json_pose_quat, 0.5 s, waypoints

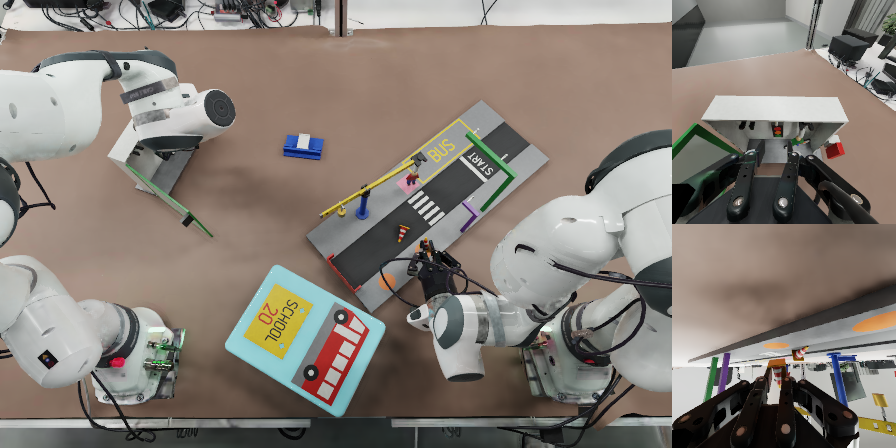R 215 -204 63, 90 5 -43, -5 100 1, 16. L 472 468 161, 25 66 -71, 93 -36 0, 35. Camera -80 21 1045, 34 1 -94, 0 -100 -1
{"right": {"position": [0.215, -0.204, 0.063], "rotation": [0.533, -0.019, 0.846, 0.019], "gripper": 0.016}, "left": {"position": [0.472, 0.468, 0.161], "rotation": [0.218, -0.761, -0.523, -0.316], "gripper": 0.035}}

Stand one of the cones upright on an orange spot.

{"right": {"position": [0.214, -0.205, 0.043], "rotation": [0.530, -0.019, 0.848, 0.014], "gripper": 0.000}, "left": {"position": [0.472, 0.468, 0.162], "rotation": [0.218, -0.761, -0.523, -0.315], "gripper": 0.036}}
